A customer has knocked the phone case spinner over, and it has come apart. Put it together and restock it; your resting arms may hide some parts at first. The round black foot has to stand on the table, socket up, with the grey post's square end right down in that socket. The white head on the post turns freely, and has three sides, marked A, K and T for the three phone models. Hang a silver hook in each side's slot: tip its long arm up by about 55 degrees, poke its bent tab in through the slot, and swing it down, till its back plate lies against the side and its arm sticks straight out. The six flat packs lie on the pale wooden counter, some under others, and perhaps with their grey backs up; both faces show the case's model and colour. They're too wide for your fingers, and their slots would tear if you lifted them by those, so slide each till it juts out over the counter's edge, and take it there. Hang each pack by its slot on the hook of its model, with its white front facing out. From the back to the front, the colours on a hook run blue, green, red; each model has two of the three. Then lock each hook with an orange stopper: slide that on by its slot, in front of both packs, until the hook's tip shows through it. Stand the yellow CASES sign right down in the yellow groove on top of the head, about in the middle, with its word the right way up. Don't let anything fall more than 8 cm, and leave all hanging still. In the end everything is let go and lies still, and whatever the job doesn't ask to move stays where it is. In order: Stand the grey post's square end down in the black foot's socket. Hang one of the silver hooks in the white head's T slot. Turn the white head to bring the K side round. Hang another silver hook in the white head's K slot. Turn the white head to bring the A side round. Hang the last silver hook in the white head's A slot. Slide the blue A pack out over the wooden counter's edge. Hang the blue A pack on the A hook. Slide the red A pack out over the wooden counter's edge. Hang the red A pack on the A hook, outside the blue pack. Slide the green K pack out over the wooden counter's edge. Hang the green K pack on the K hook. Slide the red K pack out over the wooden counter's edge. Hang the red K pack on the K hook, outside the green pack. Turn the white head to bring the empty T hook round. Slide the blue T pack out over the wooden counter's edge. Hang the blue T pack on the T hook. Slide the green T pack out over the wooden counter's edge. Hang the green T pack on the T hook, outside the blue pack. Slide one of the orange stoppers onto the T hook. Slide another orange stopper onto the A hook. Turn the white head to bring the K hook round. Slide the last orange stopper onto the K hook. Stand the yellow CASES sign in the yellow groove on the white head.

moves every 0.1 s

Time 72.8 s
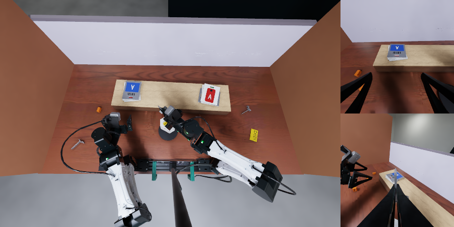C570 R494649306425507566564483575004 L441674308505536593600500495098

R483507468511493497497
R485507467511494497497
R487507466511494498497
R488507466511494498497
R493511479508497497497
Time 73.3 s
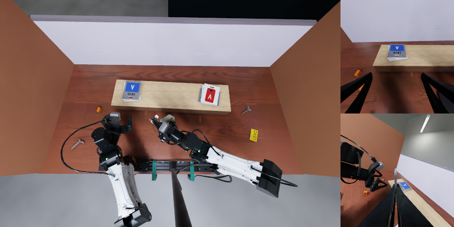C570 R486644290416492554554474580004 L441674308505536593600500495098

R494518477508498496497
R494522472509497496497
R494525475507497495497
R499539486505500492497
R502551493503502490497
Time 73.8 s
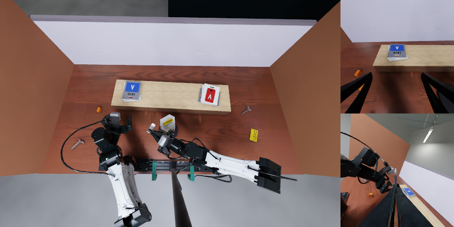C570 R483645279413484546549467581004 L441674308505536593600500495098

R501559495502502488497
R503563497501503486497
R507563499500503486497
R510564499500504486497
R509552500500503489497
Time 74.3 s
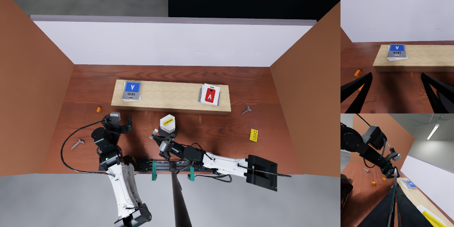C570 R485662277412492546545461580004 L441674308505536593600500495098

R512552499500503488497
R515551498500503488497
R516553498500503488497
R513547499500503489497
R513541500500503489497
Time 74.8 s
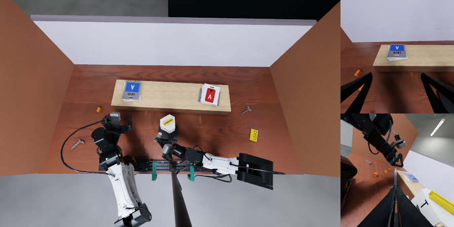C570 R489674275411498546543458580004 L441674308505536593600500495098

R514536501500502490497
R513530501500502492497
R510520505500502494497
R508512508500502496497
R506507509500502497497
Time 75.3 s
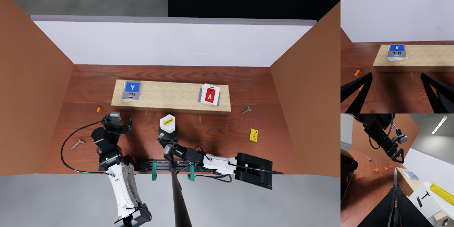C570 R491678276412500547542457579004 L441674308505536593600500495098

R506503509
R505504507
R503502505
R501504504
R501505503
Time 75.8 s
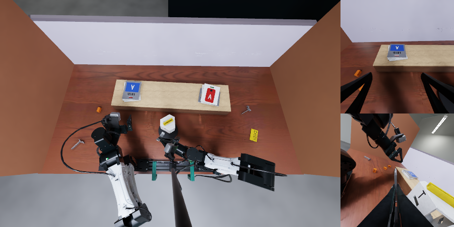C570 R492677277412501547542457579004 L441674308505536593600500495098

R501505504
R501505504
R501505504
R501505504
R501505504
R501505503
R501504502
R500504501
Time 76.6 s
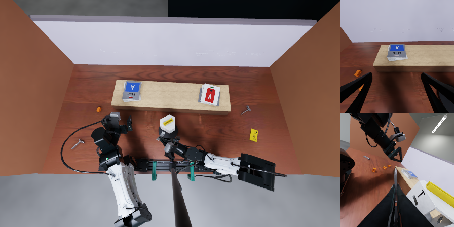C570 R492678277412501548543456579004 L441674308505536593600500495098

R500504501
R500504501
R500504501
R500504501
R500504501
R500504501
R500504501
R500503500
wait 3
R501501502499500500497
R503500503
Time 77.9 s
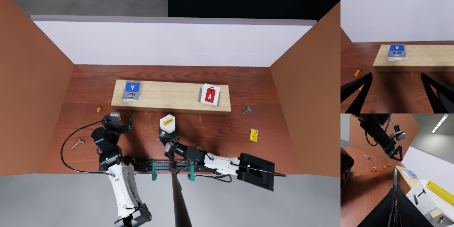C570 R493679278413502548542456579004 L441674308505536593600500495098

R503500504
R503498503
R503497502
R502497500
R502497499
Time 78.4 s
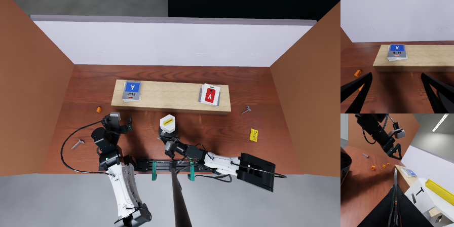C570 R493679279413503549542456579004 L441674308505536593600500495098

R502497499
R502497499
R502497499
R502497499
R502497499
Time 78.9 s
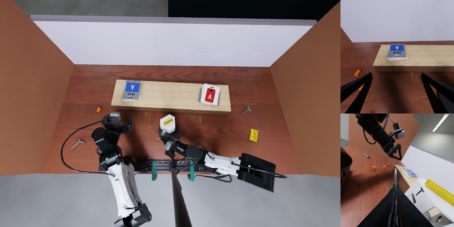C570 R493679279413503548542456579004 L441674308505536593600500495098

R501497499
R501498499
R501498499
R501498500
R501498499
R501498499
R501498499
R501498500
R501498499
R501498499
R501498500
R501498499
R501498499
R501498499
R501498499
R501498500
R501498500
R502496500500499501497
R503494501500498502497
R504492502
R503493502
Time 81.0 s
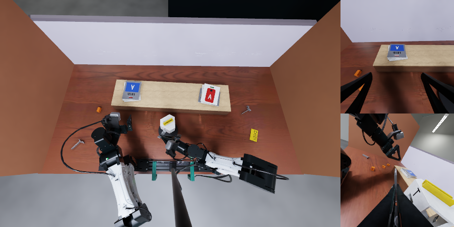C570 R494678280412503548542456579004 L441674308505536593600500495098

R503494502
R503494503501499502497
R503493503
R503493503
R503492504
